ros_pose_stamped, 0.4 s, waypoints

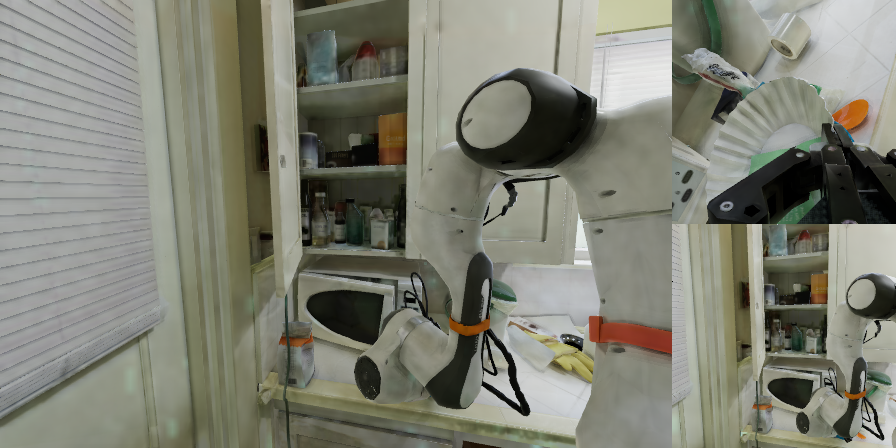R 368 -190 81, 11 -90 -43, -78 19 -60, 3. Camera 14 369 550, 85 -51 -11, -52 -86 -1
pose: {position: {x: 0.3682, y: -0.1904, z: 0.0808}, orientation: {x: 0.393, y: -0.749, z: 0.499, w: 0.190}}
gripper: {position: 0.0032}

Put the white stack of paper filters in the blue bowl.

pose: {position: {x: 0.3667, y: -0.1896, z: 0.0751}, orientation: {x: 0.391, y: -0.763, z: 0.485, w: 0.171}}
gripper: {position: 0.0000}
